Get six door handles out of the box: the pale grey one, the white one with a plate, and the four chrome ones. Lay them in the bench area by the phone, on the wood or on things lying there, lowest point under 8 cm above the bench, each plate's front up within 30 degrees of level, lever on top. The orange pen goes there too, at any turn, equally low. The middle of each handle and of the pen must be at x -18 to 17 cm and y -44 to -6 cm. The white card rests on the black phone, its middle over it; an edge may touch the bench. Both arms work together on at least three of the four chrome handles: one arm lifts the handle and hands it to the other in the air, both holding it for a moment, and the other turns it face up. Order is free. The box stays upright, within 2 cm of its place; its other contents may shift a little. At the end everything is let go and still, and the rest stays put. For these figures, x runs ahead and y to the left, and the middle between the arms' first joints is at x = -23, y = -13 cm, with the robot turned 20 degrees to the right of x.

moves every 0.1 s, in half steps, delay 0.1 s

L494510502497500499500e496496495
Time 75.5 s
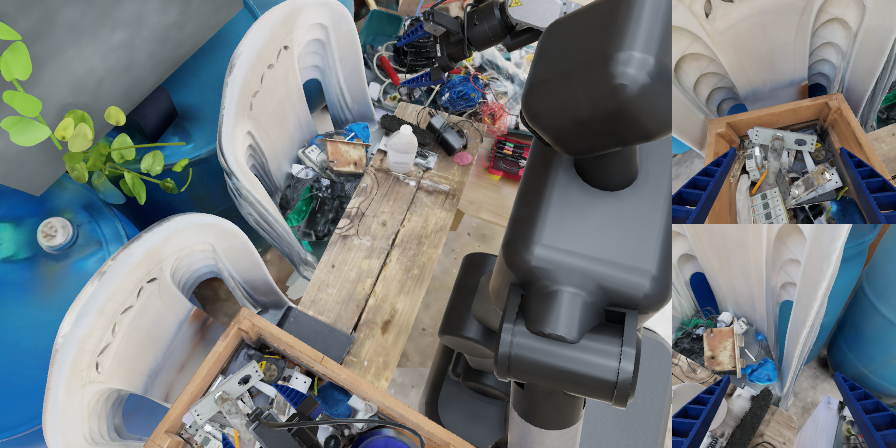C567 R541774463418557499497497600102e649714424 L469748274441556559571501571102e569733242

L481536506485502494500e483486482
L472570510473506488500e470474468
L471592508464510487500e461464460
L478598499460510488500e461462460
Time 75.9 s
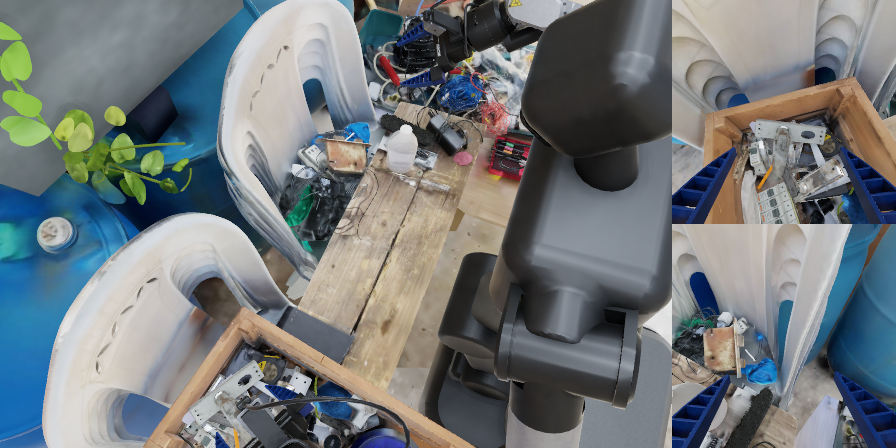C567 R541774463418557499497497600102e649714424 L464760274446568549573508568102e565729238

L489588491463510490500e467464467
L497558491475508494500e478476480
L499524496489504498500e491490492
L500506500
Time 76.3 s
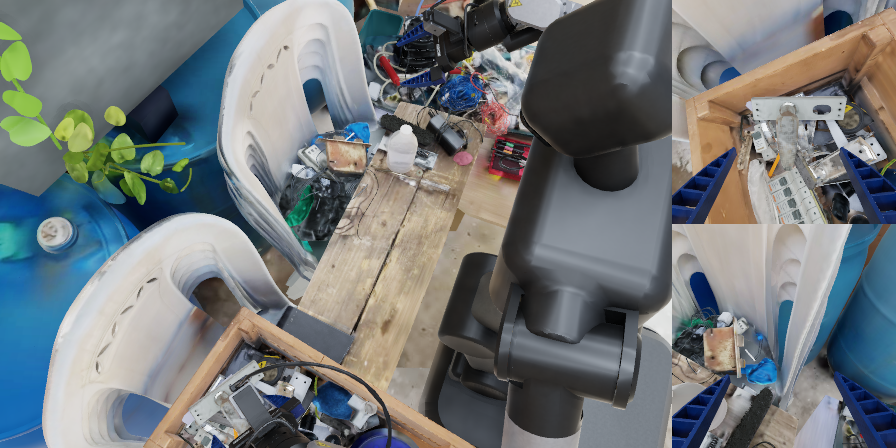C567 R541774463418557499497497600102e649714424 L462772272451579538576517562102e560724233

hold
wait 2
L495510504503500501491
L488520508503500501491
L491520510502500499494
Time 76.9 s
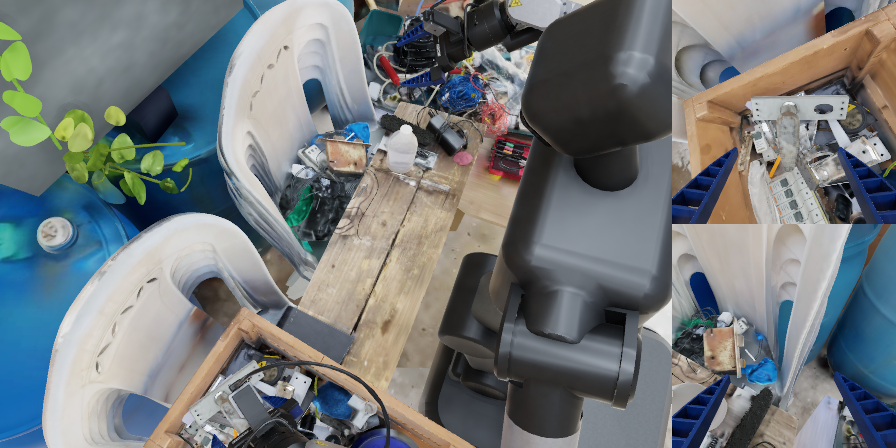C567 R541774463418557499497497600102e649714424 L461774273451578539576517562094e559724234

L489518510503500501475
L487522511503502501476
L487526513503502501487
L491518510
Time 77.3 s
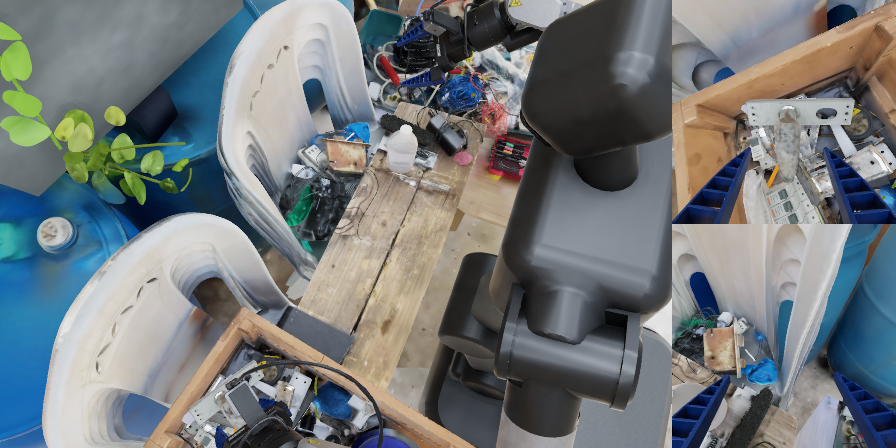C567 R541774463418557499497497600102e649714424 L458778275451577540577517562070e557726236

L491520510503500501485
L487522511501500502485
L487524513502500499492
L491516511
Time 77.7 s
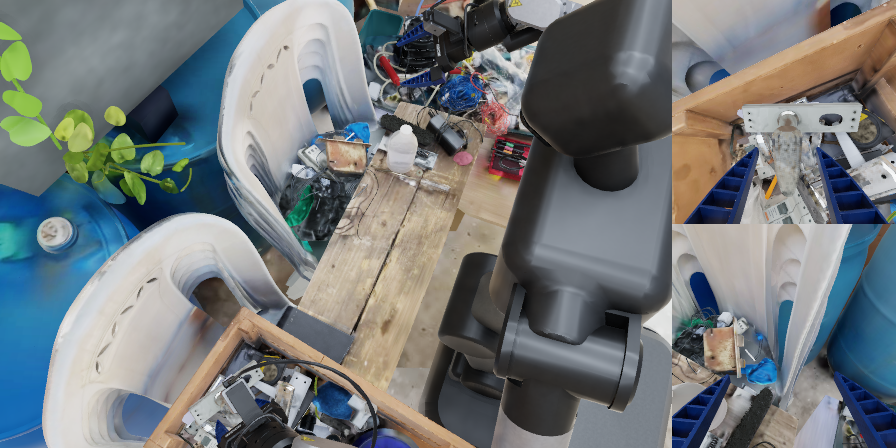C567 R541774463418557499497497600102e649714424 L456783276450577540577517562056e556728238

L491516510
L487520513
L491514510
L492510509
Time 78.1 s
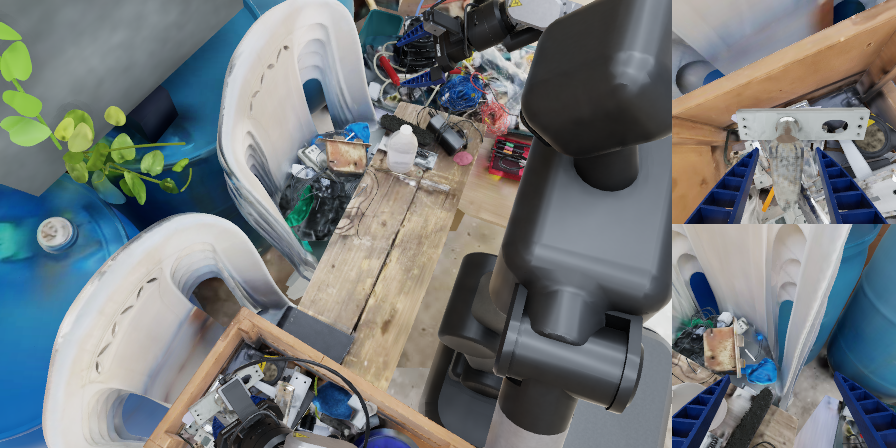C567 R541774463418557499497497600102e649714424 L454786278451577541577516562056e554729240

L492510507
L496508506501500502460
L499502503501500502460
L503502501500500500460
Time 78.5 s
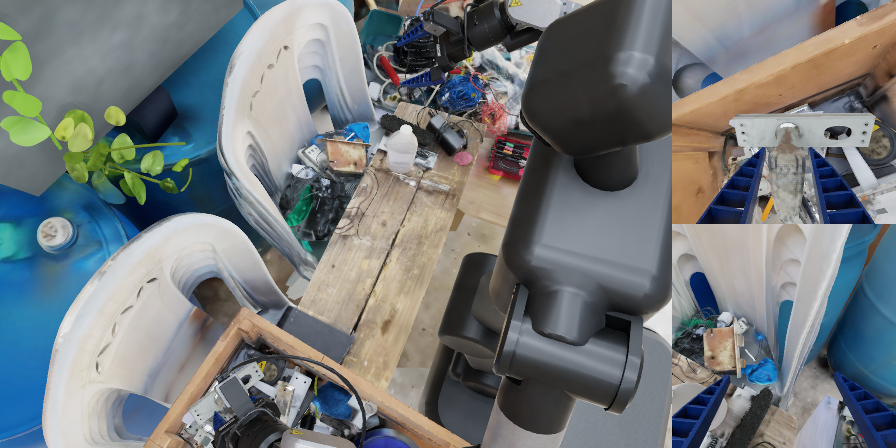C567 R541774463418557499497497600102e649714424 L453787279450576541576517562029e553730241

L503502501500500500472
L501502502500500500472
L502502499500500500472
L502492499
L502482499
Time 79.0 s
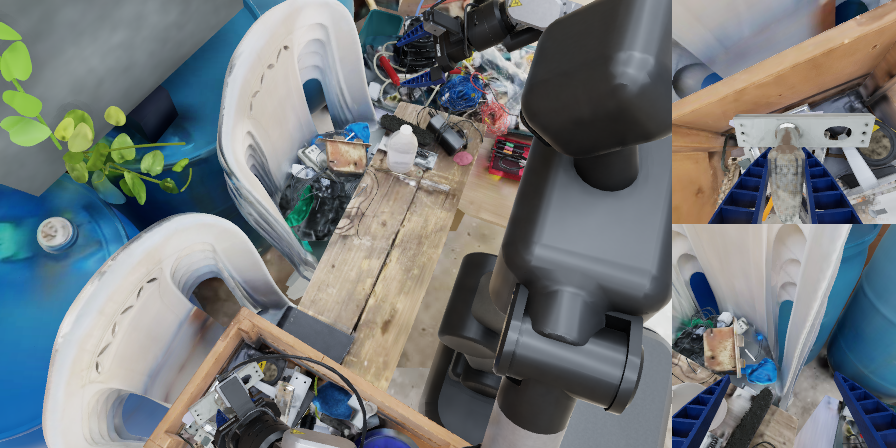C567 R541774463418557499497497600102e649714424 L453787279450576541577517562029e553729241

L504466499
L504454499
L506440498
L508430499
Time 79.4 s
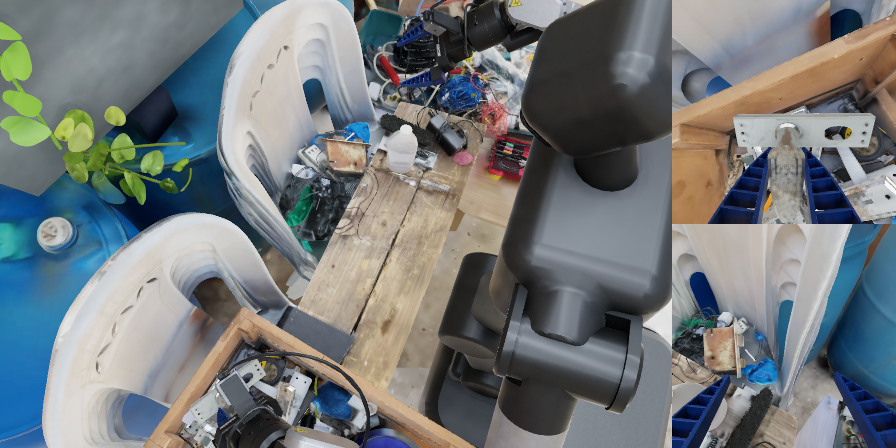C567 R541774463418557499497497600102e649714424 L455779279451577541577516562029e553727238

L510418499
L510410499
L509410497
L509414497
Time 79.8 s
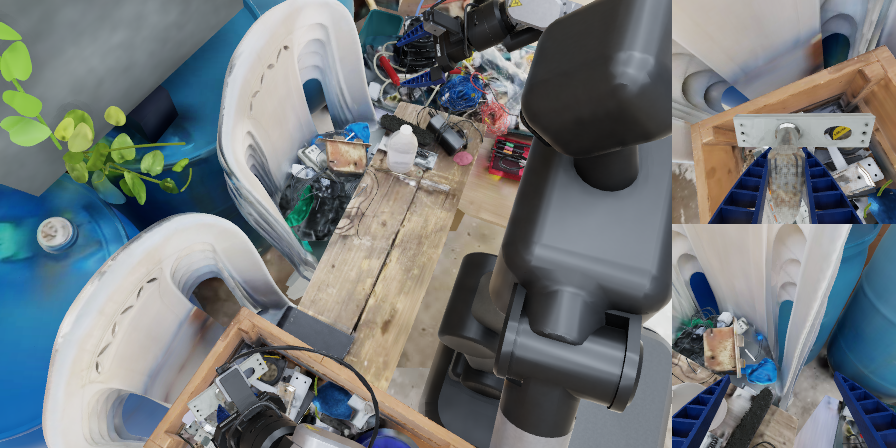C567 R541774463418557499497497600102e649714424 L457762279451577541577516562029e553722233

L508426497e492454465
L506434498e491448463
L503462497
L500486500
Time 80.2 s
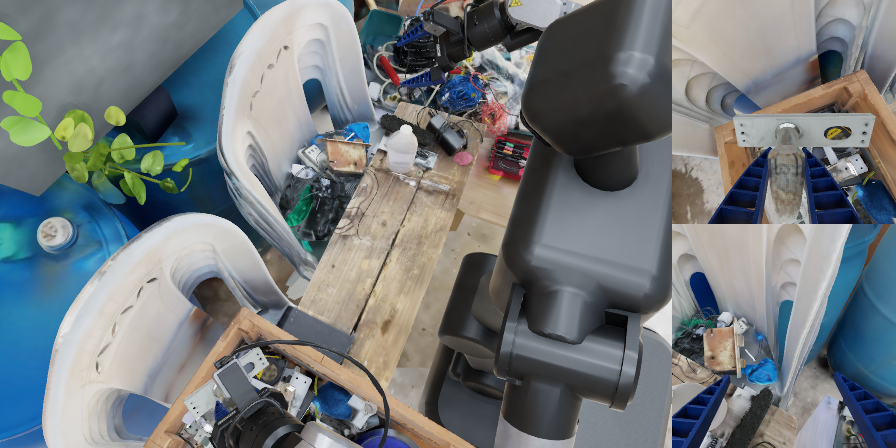C567 R541774463418557499497497600102e649714424 L459750279450576541577517562029e552716228

hold
hold
hold
L501498510502502499490e496500501
L506498536503506497490e486498503
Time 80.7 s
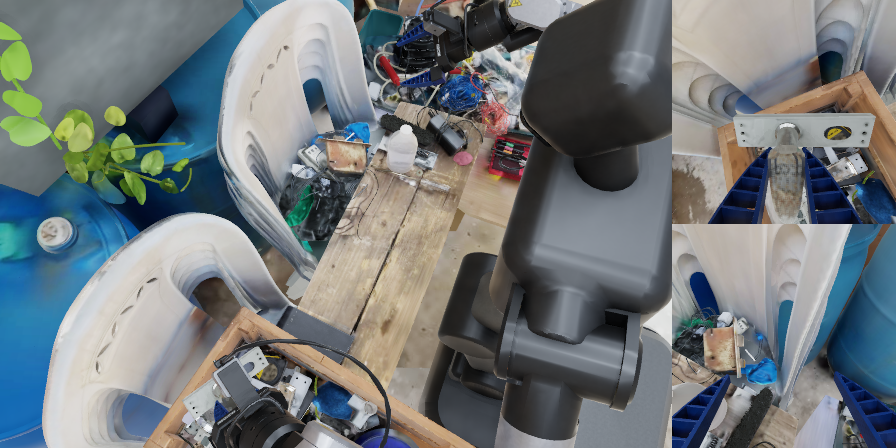C567 R541774463418557499497497600102e649714424 L459750279450576541577516562029e551715228

L514496571506510494490e471496508
L526492605508514491490e458496512
L541492626508518487490e446492516
L557492637507522483490e439486519
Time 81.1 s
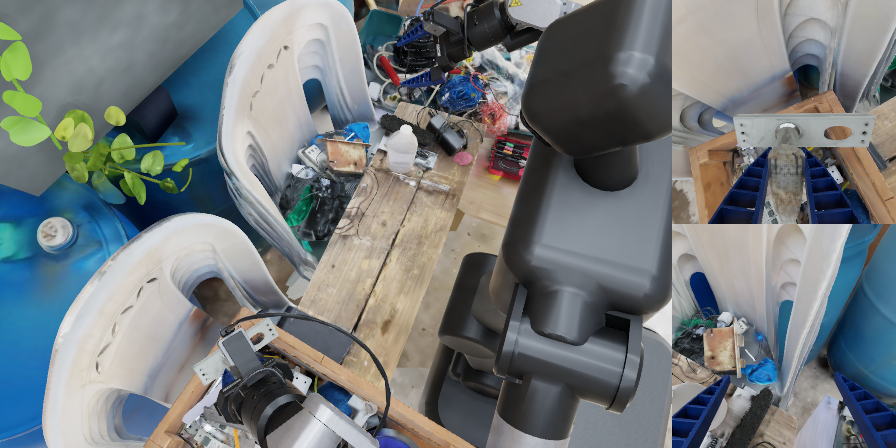C567 R541774463418557499497497600102e649714424 L464750298460578549582507556029e544713230

L574494635504522482490e434482523
L588498626498522482490e433476525
L601504609493522479490e433470525
L608510586488520479490e435464526
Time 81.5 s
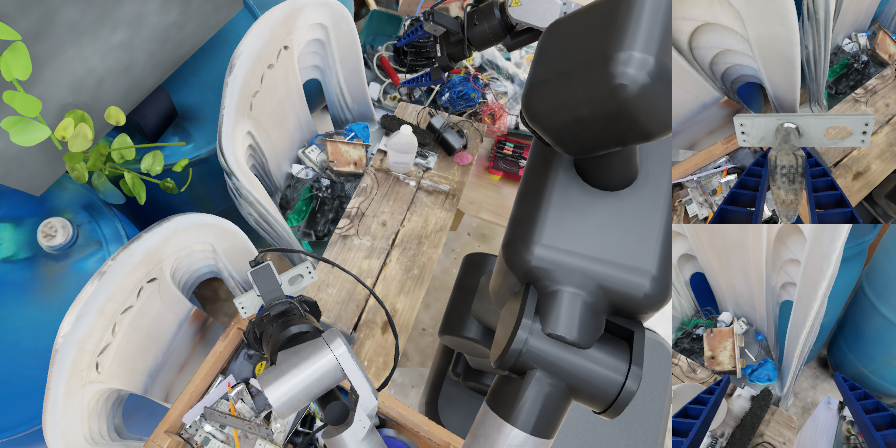C567 R541774463418557499497497600102e649714424 L482750323479582553589494545029e531709235

L607514560485514480490e441460525
L605518534482510483490e448456522
L597522511478508484490e454456520
L586524492476506487490e460456520
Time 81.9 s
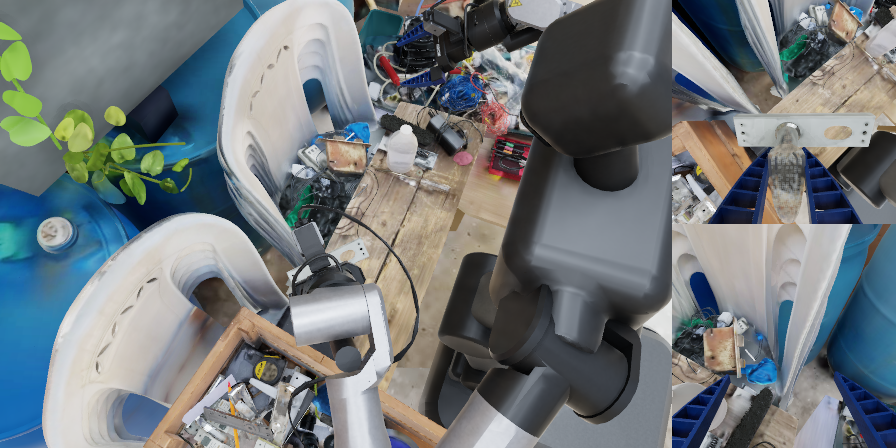C567 R541774463418557499497497600102e649714424 L503754331495590543590486541029e521701239

L569520480477502489490e469458515
L558518472478500493490e475462513
L543514471482498496490e482468508
L530510475486498496490e489476506
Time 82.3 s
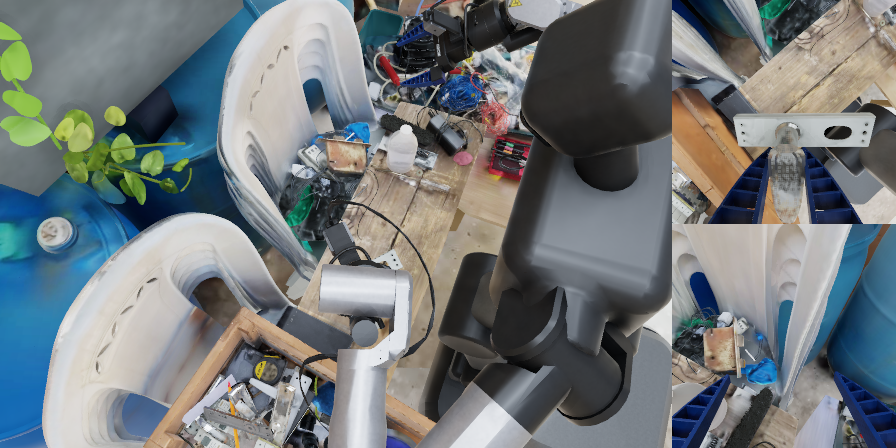C567 R541774463418557499497497600102e649714424 L516758326501596529589486544029e515694242

L516506484493500498490e494486502
L506502494e498494501
hold
hold
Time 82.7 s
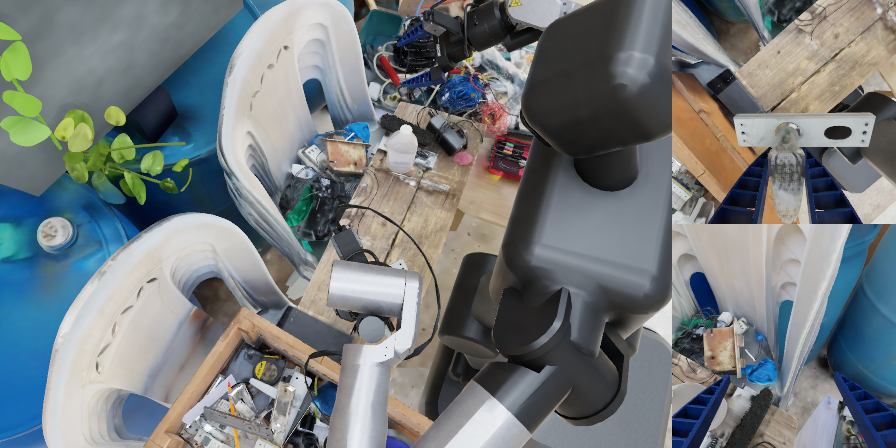C567 R541774463418557499497497600102e649714424 L518759324502597525589487544029e514692243

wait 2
L501508504500502500490e496506506
L504526511497512499490e491518518
L510554522496526499490e486534534
L518580528494536500490e483548548
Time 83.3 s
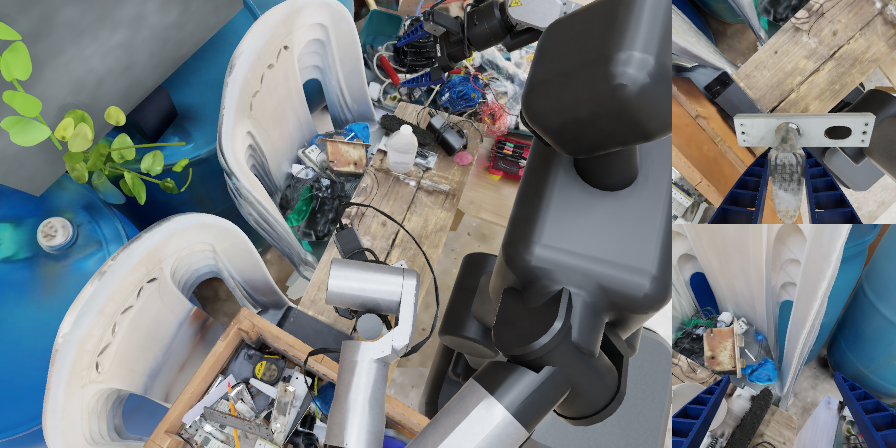C567 R541774463418557499497497600102e649714424 L518764327503597524593488536029e513695247

L531600528490546501490e483556561
L540614524487558505490e485558573
L546618516484564508490e489554578
L547614507482568510490e493550578
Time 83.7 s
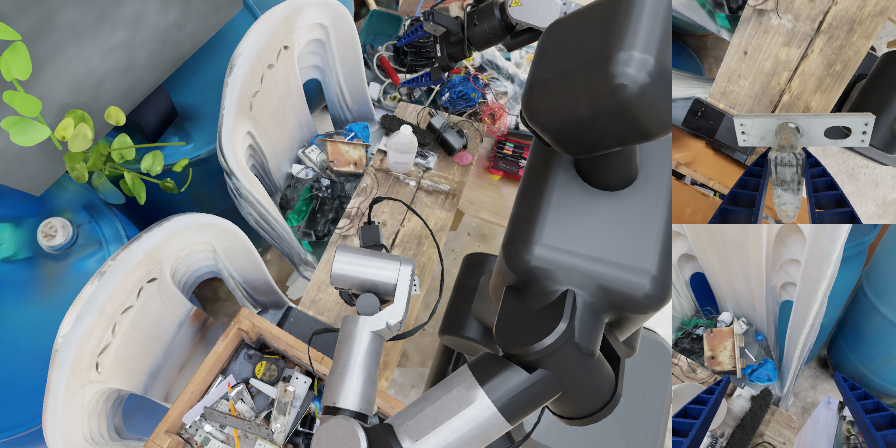C567 R541774463418557499497497600102e649714424 L525786331507599513600493498029e510706259

L542604500485568512490e498542575
L534588495486560513490e501532563
L523566492487548511490e503524552
L513538495492530507490e502514531
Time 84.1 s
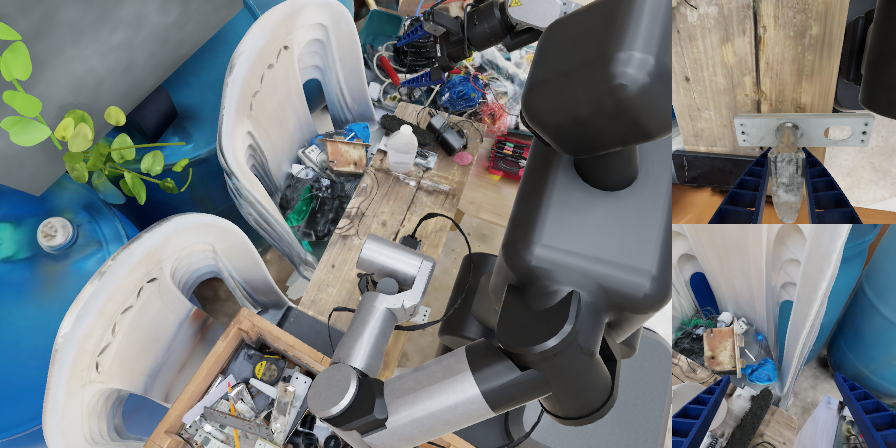C567 R541774463418557499497497600102e649714424 L532804331501600501590499456029e510713271

L503516497497512503490e499504511
hold
hold
hold
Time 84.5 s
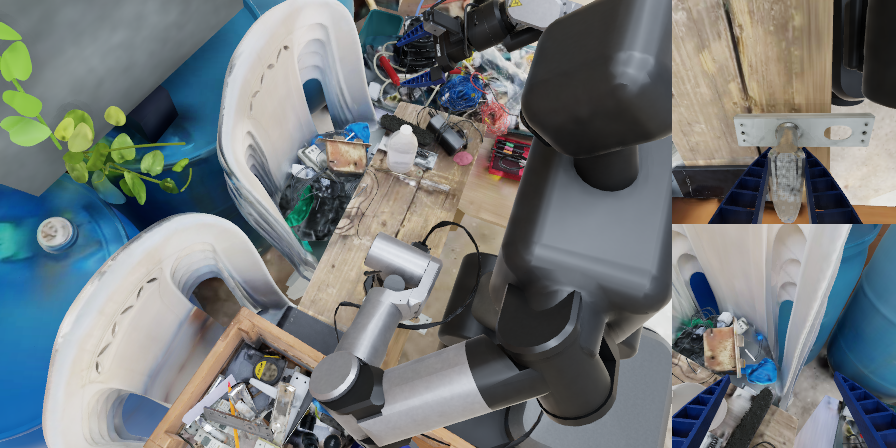C567 R541774463418557499497497600102e649714424 L532806331500600500587500451029e510714274

hold
L500506500
L500512500
L500518500
L502522499e494494513
L502524499e493492515
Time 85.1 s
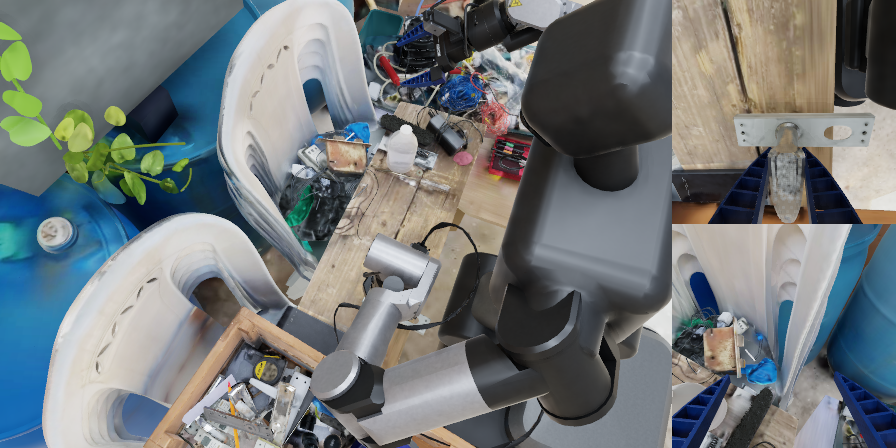C567 R541774463418557499497497600102e649714424 L532810331500600500587500451029e510715275

L499522498
L500520500
L500518500
L502510499502500499520
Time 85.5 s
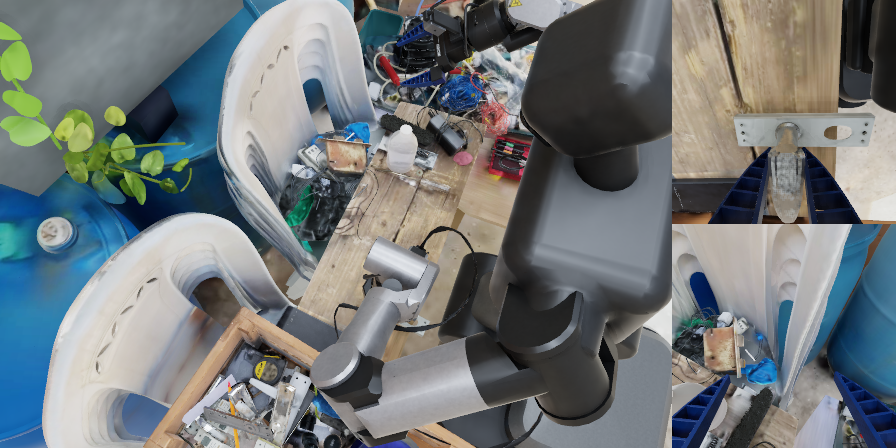C567 R541774463418557499497497600102e649714424 L532813331500600500587500451029e510715277

L502504499502500499520
L501502497500500500517
hold
hold
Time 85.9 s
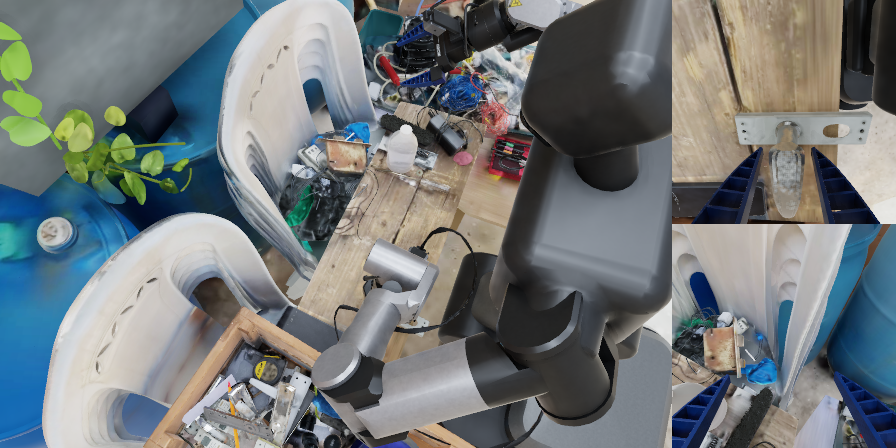C567 R541774463418557499497497600102e649714424 L532814331500600501587500451048e510715277

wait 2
L499482498
L499464498
L494442502e475456500
L492430503503498501500e470444498
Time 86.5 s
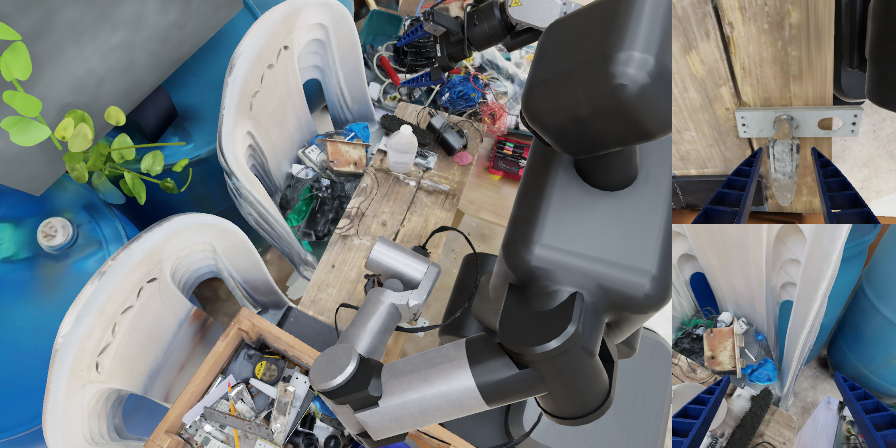C567 R541774463418557499497497600102e649714424 L533808330501600500587499451048e508711275

L480422498509494501500
L473422495515490499500
L458426493523484500492
L452432491530482500492
